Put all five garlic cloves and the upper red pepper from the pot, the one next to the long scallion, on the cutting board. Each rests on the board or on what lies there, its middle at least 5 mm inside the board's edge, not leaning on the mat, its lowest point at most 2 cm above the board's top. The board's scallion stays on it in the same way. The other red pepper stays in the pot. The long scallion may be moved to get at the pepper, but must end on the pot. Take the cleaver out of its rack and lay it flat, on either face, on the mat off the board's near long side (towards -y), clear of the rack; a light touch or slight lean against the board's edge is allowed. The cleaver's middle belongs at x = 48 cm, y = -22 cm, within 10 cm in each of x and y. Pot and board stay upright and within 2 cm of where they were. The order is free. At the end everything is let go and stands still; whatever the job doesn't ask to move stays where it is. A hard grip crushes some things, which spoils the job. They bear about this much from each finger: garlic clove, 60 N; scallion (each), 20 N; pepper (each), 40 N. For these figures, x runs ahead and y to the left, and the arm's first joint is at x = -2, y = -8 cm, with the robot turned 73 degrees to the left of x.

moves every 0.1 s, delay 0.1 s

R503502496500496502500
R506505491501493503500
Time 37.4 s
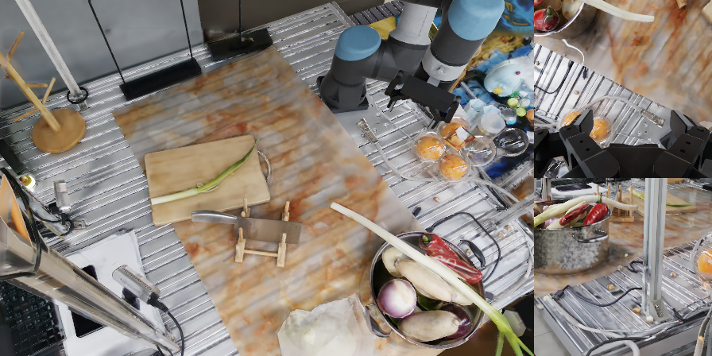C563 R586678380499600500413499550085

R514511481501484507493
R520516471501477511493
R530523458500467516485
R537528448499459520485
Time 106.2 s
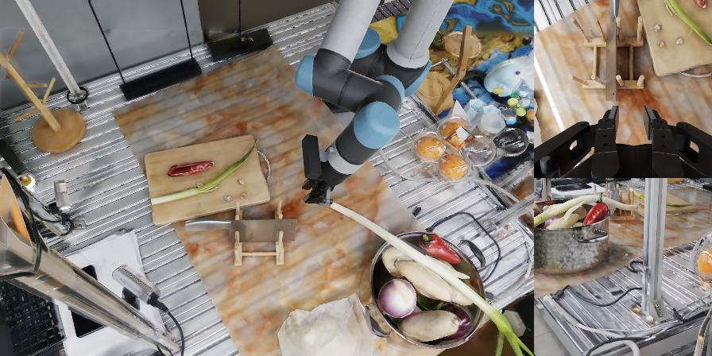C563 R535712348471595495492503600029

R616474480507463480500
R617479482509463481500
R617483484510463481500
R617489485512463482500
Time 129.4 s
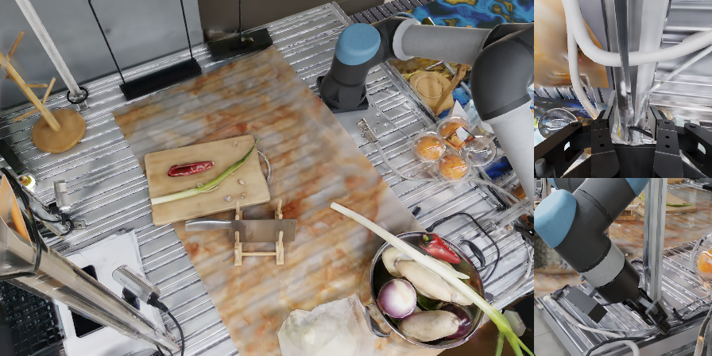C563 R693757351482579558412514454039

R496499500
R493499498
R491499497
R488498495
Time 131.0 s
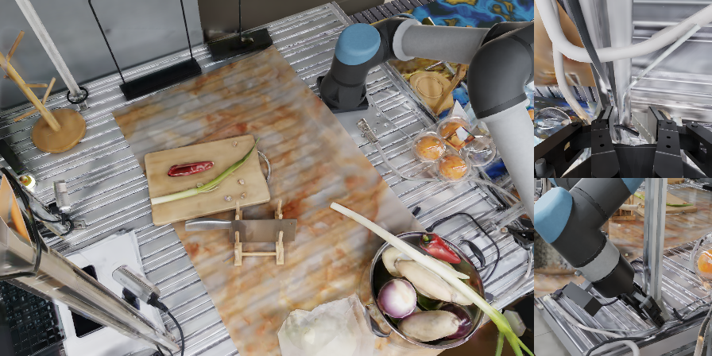C563 R688757349482579558412514454039

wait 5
R500501500
R498501499
R496501498
R494501497
R492500495
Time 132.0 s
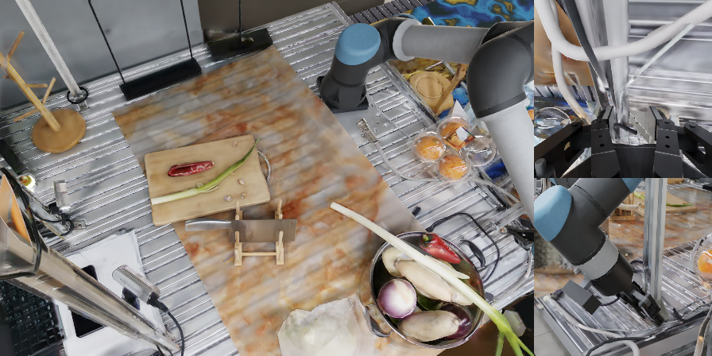C563 R687756348482580558412514454039

R490500494
R489500494
R488500494
R488500493
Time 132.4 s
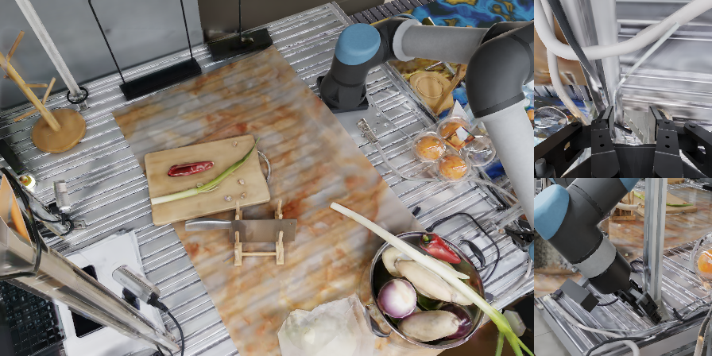C563 R685756347482580558412514454039

R488500493
R488501493
R489501493
R490501494
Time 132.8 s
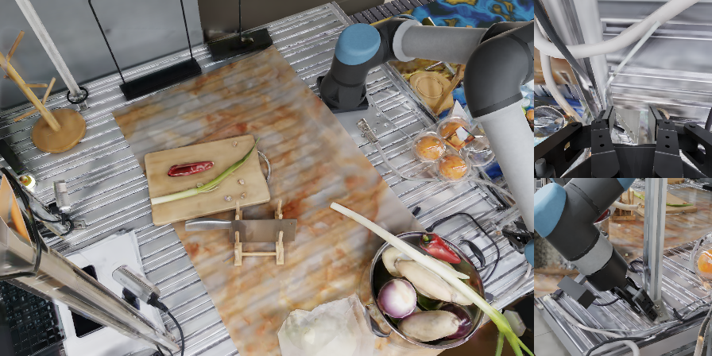C563 R682756346482580558412514454039

R490501494
R491501495
R493501496
R495501497
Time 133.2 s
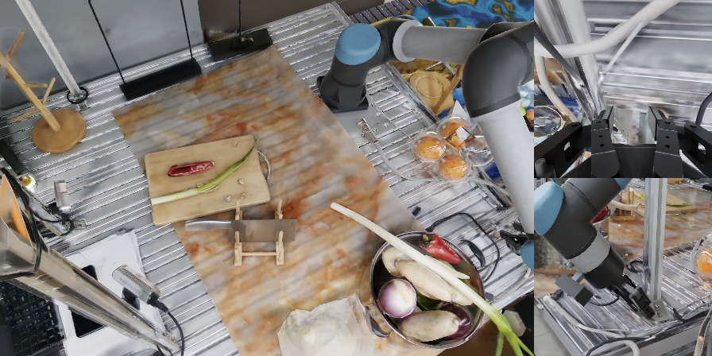C563 R680756345482580558412514454039

R496501498
R497501499
R498501499
hold
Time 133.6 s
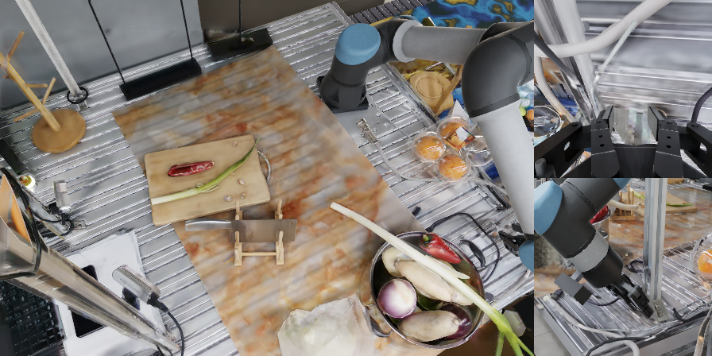C563 R680756345482580558412514454039

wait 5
R500500500500501500500
R499500499500502500500
R498500499500503500500
R498500498500504500500
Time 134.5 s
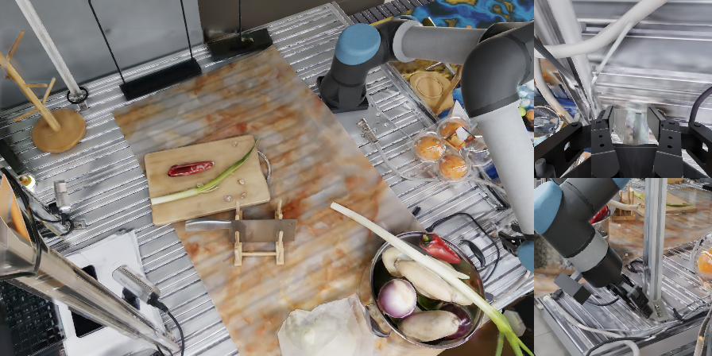C563 R679756344482580558412514454039

R497500498500507500500
R497500498500509500500
R496499498500510500500
R496499498500512500500
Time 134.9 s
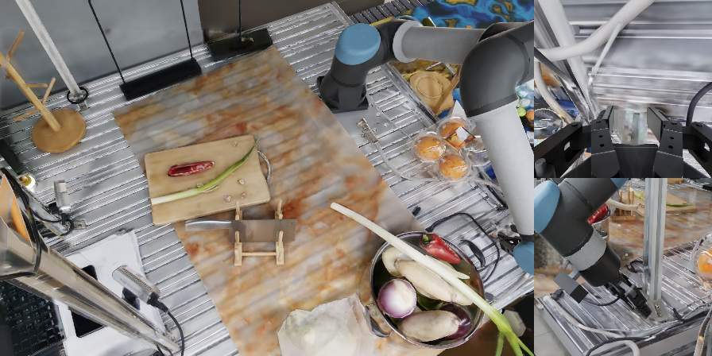C563 R678757344485580559410514458039

R497499499500509500500
R498499499500506500500
R499499500500504500500
hold
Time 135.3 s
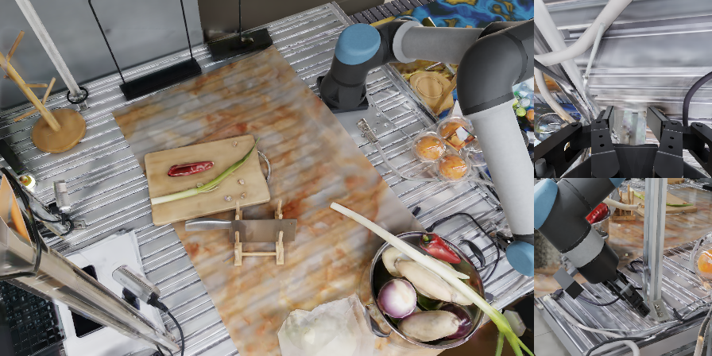C563 R678756344490580560407514465039

hold
hold
hold
hold
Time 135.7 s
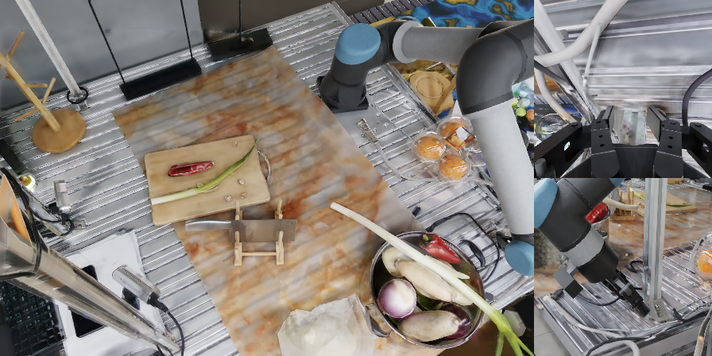C563 R678756344491580560407514467039

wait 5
R501494495
R502487491
R501478485499504501500
R500472481499508502500
R497473482497518505500
R494476484496527508500
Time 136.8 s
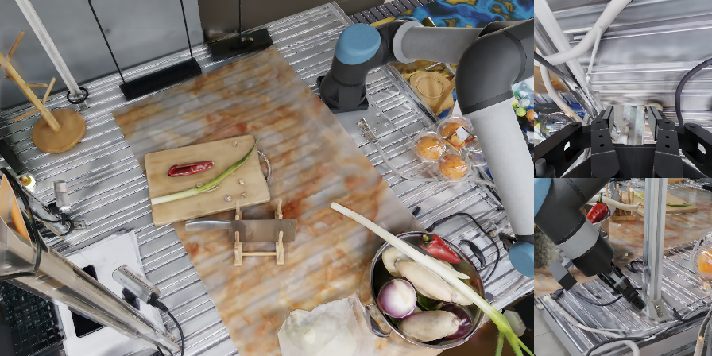C563 R678752341492580560406513470039

R490480487493539511500
R487483490491547513500
R485487494489553514495
R483489497487557514495
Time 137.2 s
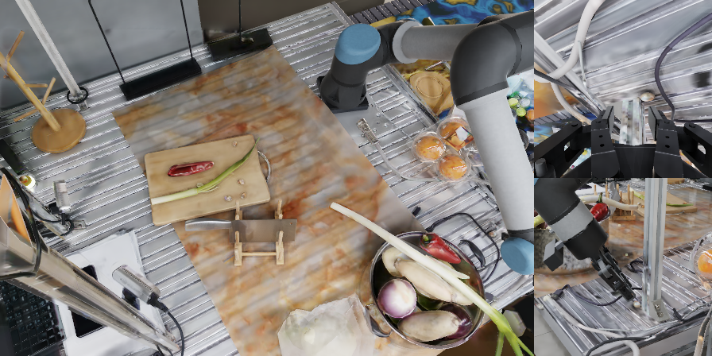C563 R675747338501582557400504497039

R482493501485558513493
R482496504483559512490
R483499507483555509495
R484501509482551507500
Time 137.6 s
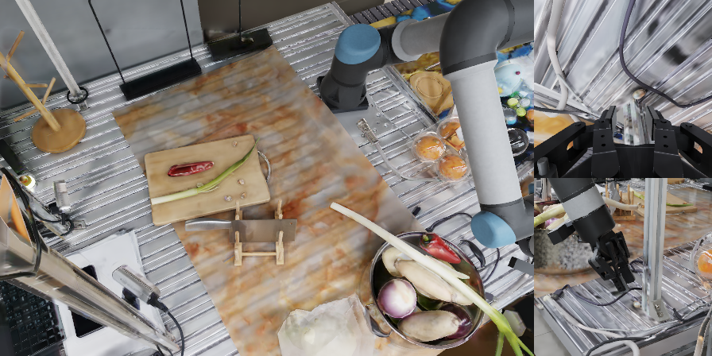C563 R671746337515589542410494543033

R487501509485541505500
R490501508488533503500
R493501506492522502500
R496500504495513501500
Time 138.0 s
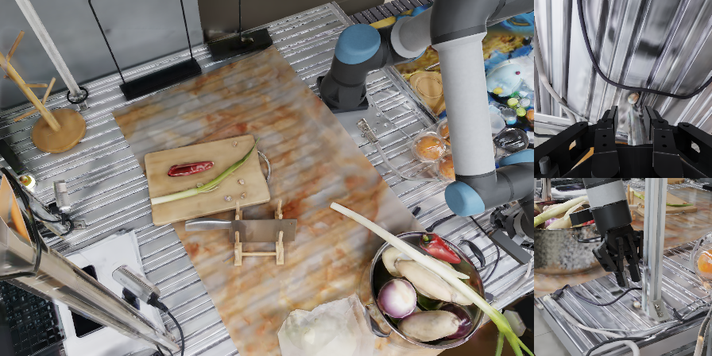C563 R668746339522595523432498573030

R498500502497507500500
R499500501498503500500
hold
hold
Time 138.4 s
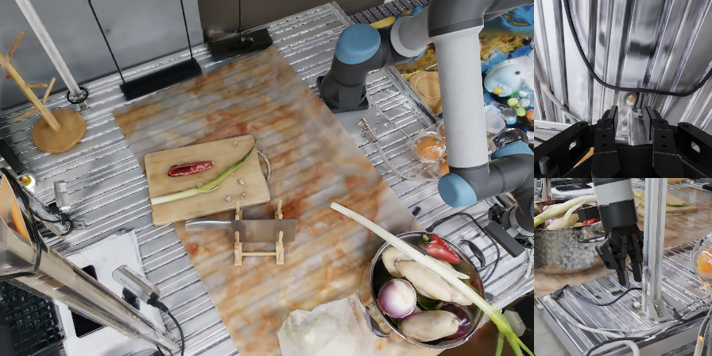C563 R667746340523596518438500579030

hold
hold
hold
hold
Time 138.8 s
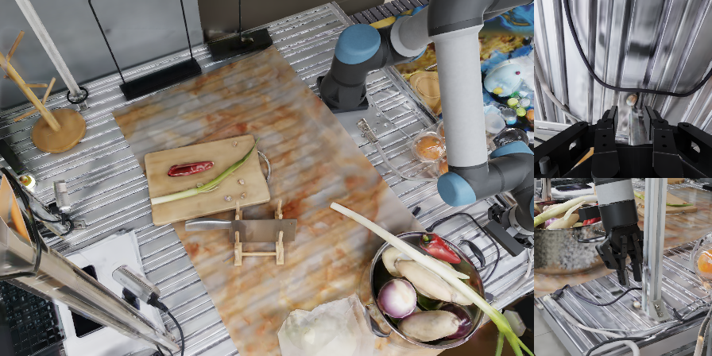C563 R667746340523596518439500579030

R502507501
R504515503500500501500
R505524505
R506532508500500502500
R506533509
R506531509
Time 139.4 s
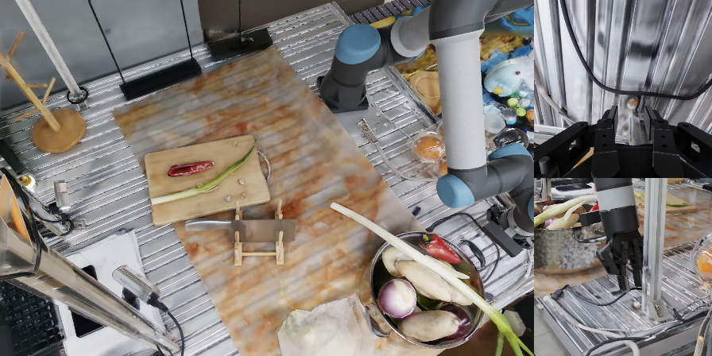C563 R668750341523596517439501579030

R505525508
R505520507
R504514506
R503511505
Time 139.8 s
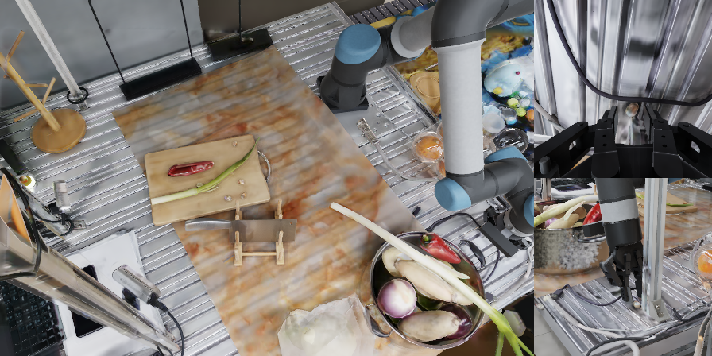C563 R669755342522596517439500579030

R502508504
R501507503
R501506503
R501505503
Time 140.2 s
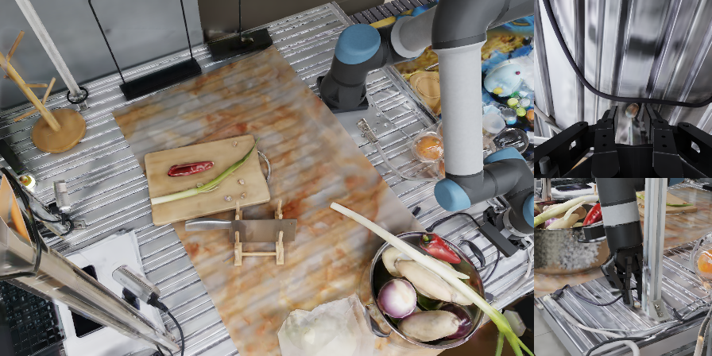C563 R669756342522596517439500579030

R501504502
R501503502
R500502501
hold
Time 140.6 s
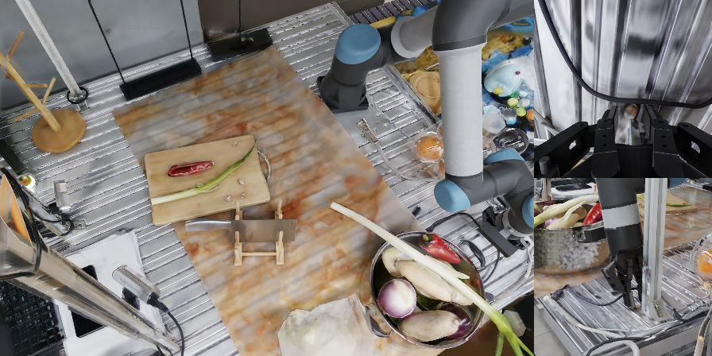C563 R670757343522596517439500579030

hold
hold
hold
R500499499499500500470
R500499499499500500470
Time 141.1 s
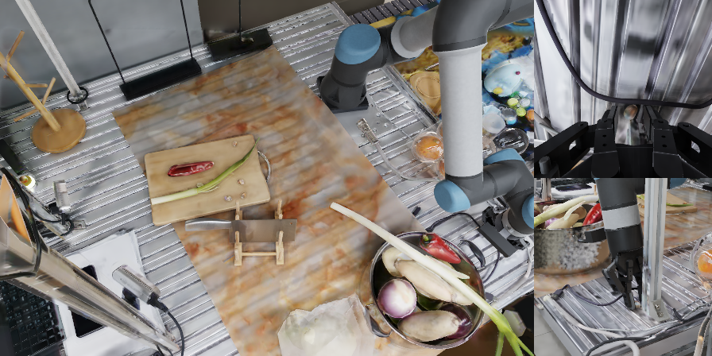C563 R670758343522596517439499579030

R500499499499500500470
hold
R500499501500500500481
R500499501500500500485
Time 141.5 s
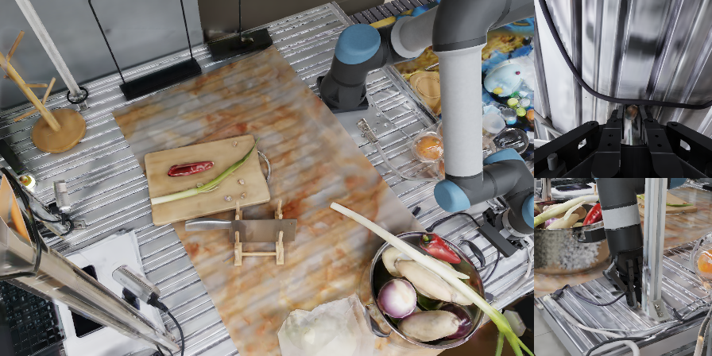C563 R670758343522596517439500579014

R500499501500500500485
R500499501500500500485
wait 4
R500498499
R500496499
R498491497
R497487496
R496482495
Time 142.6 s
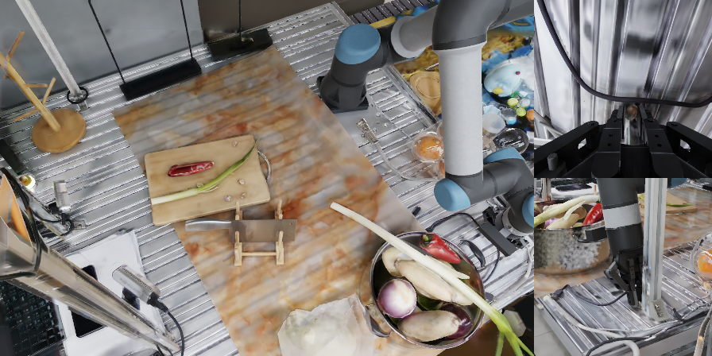C563 R670757343522596517439500579014

R494479493
R494478493
R494477492
R493477492
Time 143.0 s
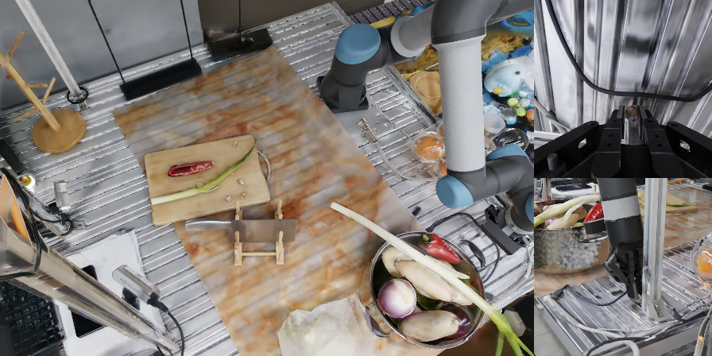C563 R669753343521596517439499579014

R493478491
R495483492
R496488493
R497492494
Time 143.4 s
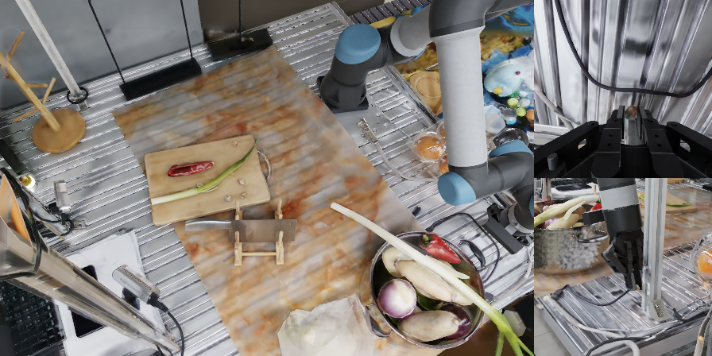C563 R667748342521596517439499579014

R498495495
R499497496
R499498496
R499499497
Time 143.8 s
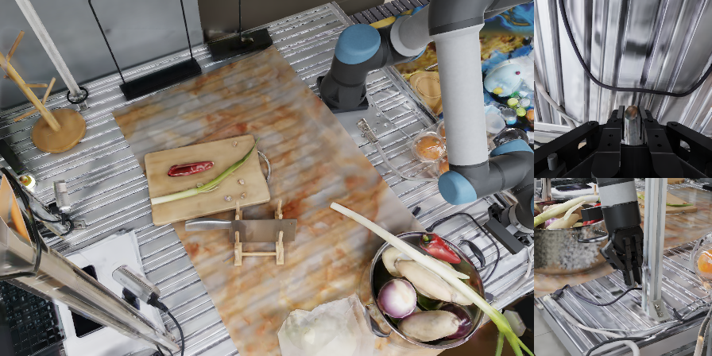C563 R667747341522596517439500579014

hold
hold
hold
hold
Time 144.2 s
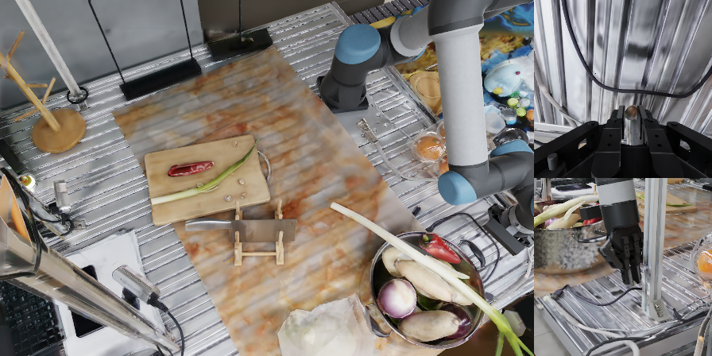C563 R667746341522596517439500579014

hold
R496494501
R492488501
R475481504
R459475508
R437474515
R419473520
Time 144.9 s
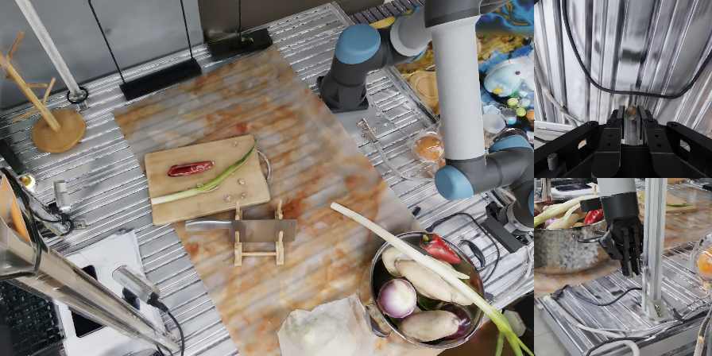C563 R662742341522596516439501579014

R406476525
R398479528
R394483529
R392486529
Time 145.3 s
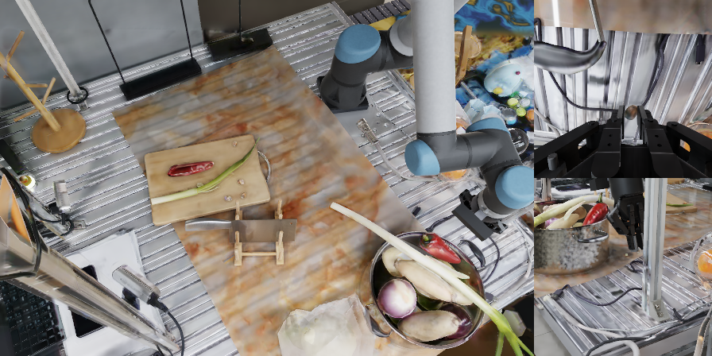C563 R641736346522596516439501579014

R391490529
R390492528
R390495527
R389497526
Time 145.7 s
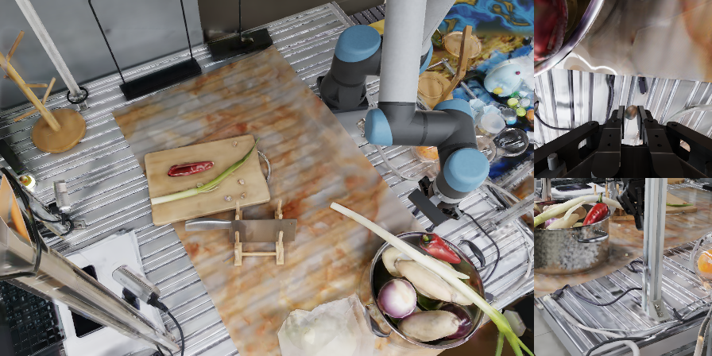C563 R611732353522596516439501579014

R389499525
R389501524
R389503524
R389504524
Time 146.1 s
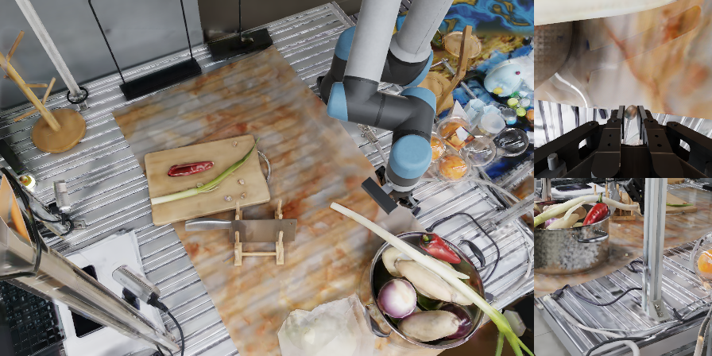C563 R588732358521596516439501579014

R390506524
R390507525
R390509525
R391511526
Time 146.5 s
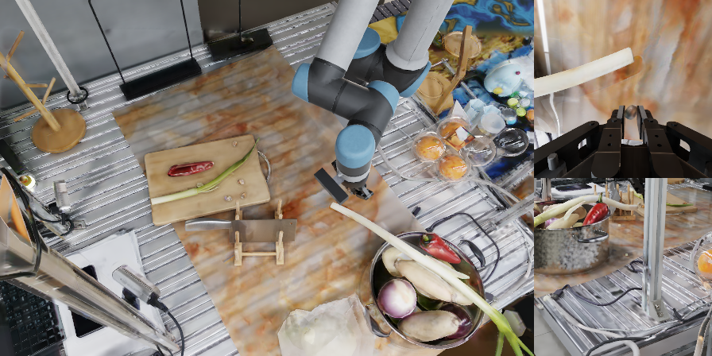C563 R561732364521596516439500579014

R391515527
R392518528
R392522529
R393526529
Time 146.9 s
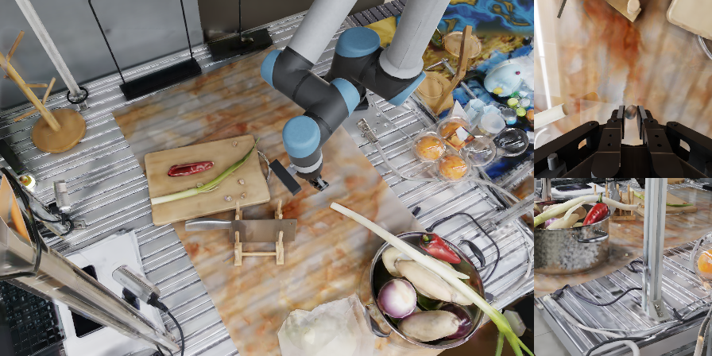C563 R535735371521596516439500579014

R401532528
R410537526
R430538521
R447538516
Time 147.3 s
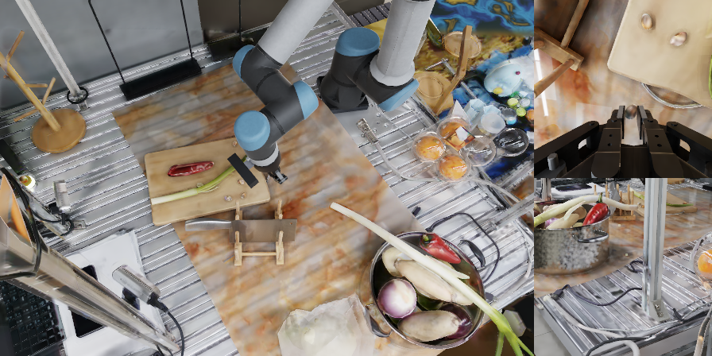C563 R511742378521596516439500579014

R466533511
R479529507
R489521504
R495514502
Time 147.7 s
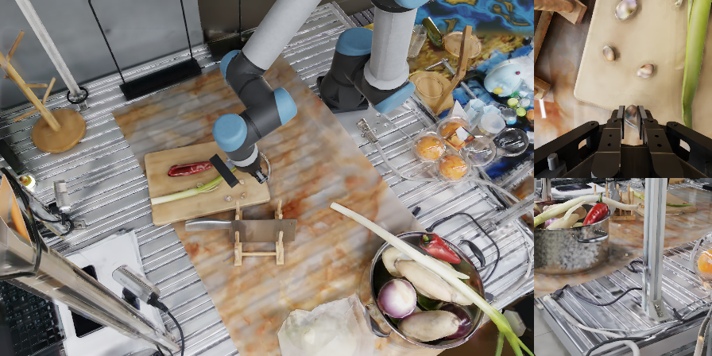C563 R500750381521596516439500579014

R498508501501500499515
R500505501501500499515
R501503501501500499515
R501501501501500499515
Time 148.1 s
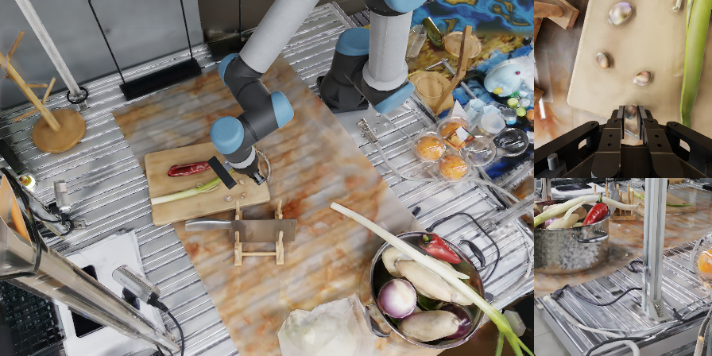C563 R499752381522596517439500579016

R501500500500500500510
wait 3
R499491498
R498484497
R496469491496504499500
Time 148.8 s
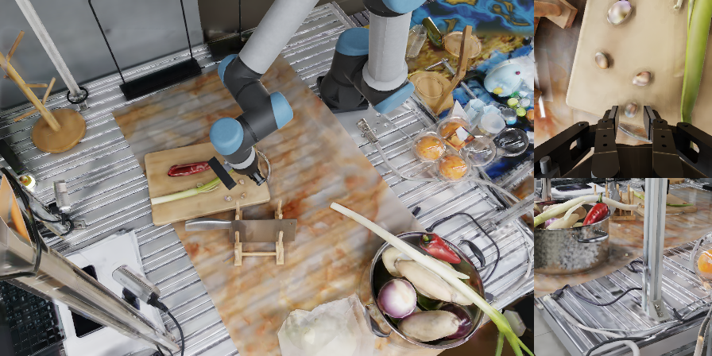C563 R499752381522596517439500579029

R493455485492508498500
R494445476485515498500
R496439468478522497500
R501431456473529500500
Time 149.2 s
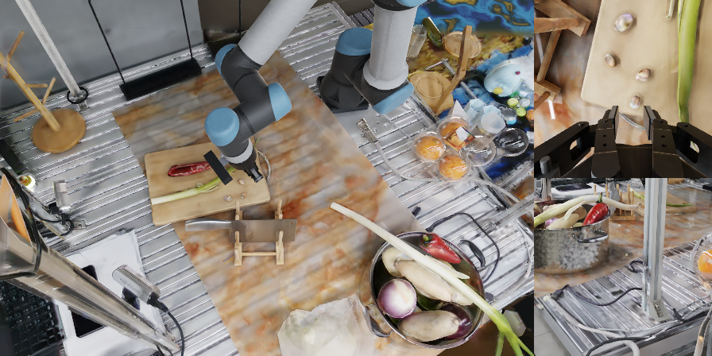C563 R498743378524597510444505582029

R505424445471535502500
R507430436472539505500
R508438431474542508500
R507461434478538509500
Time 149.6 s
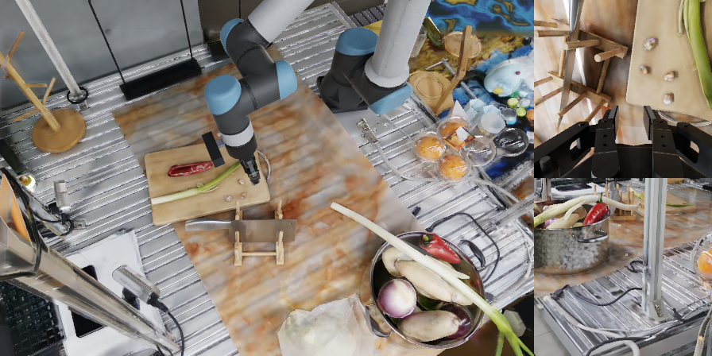C563 R498727366521596482467524591029

R507480437483533509500
R506498450488523507500
R505511462492515504500
R505513476495509502500
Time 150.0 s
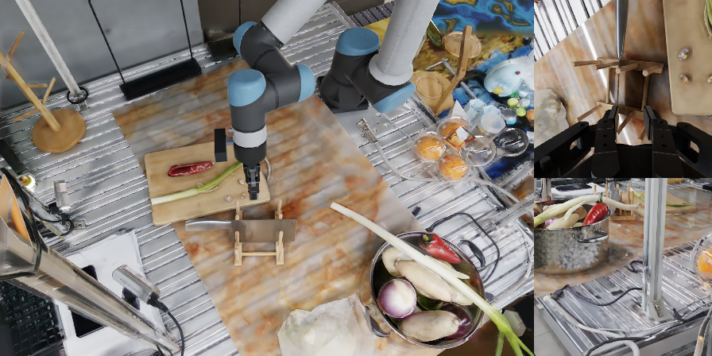C563 R499720351505593464491536593029

R504511486498505501500
R503508493
R503505496
R502503498
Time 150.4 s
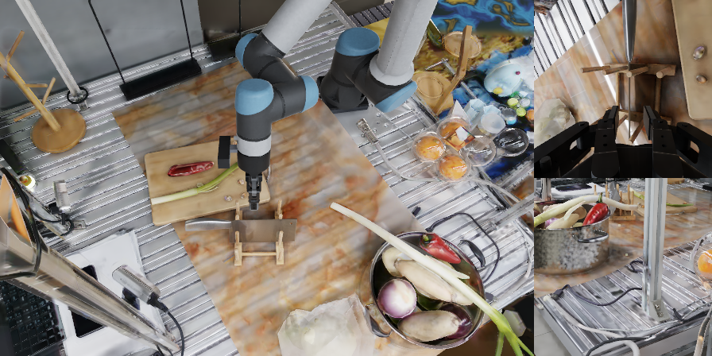C563 R499723347501592461496539592029

R502503499
R502502500
R501501500
hold
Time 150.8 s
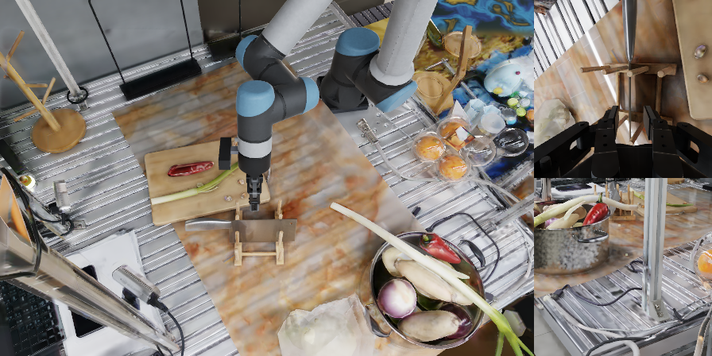C563 R500723346501592461497539592029

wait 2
R500506498
R500511495
R501523490
R501533485
R501536484
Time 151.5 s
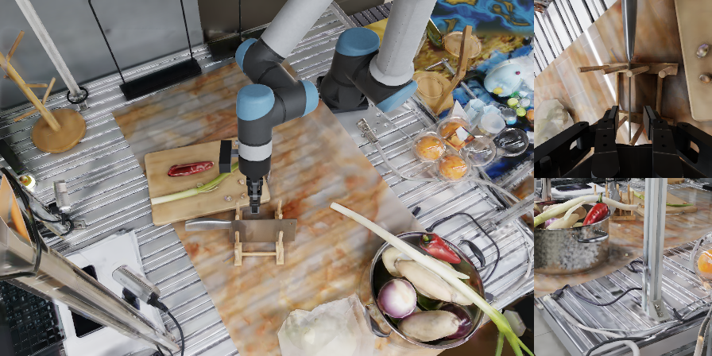C563 R500726345502592461496539592029

R501536484
R501531487
R501526489
R501521491
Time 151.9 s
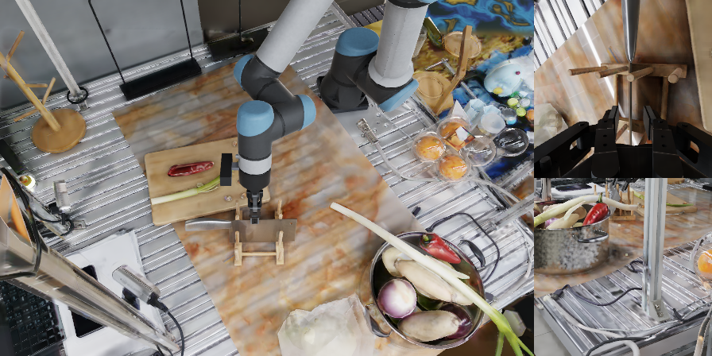C563 R500734341502592461496539592029

R500517493
R500512495
R500508496
R500504498
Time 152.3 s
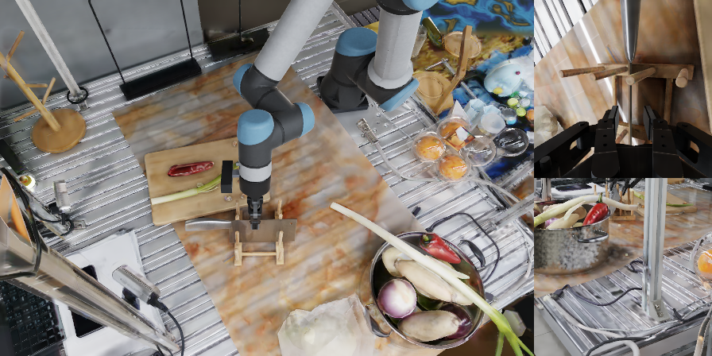C563 R500739340502592462496539592029

R499502498
R499500499499500500471
R499500499499500500471
R499499499499500500471
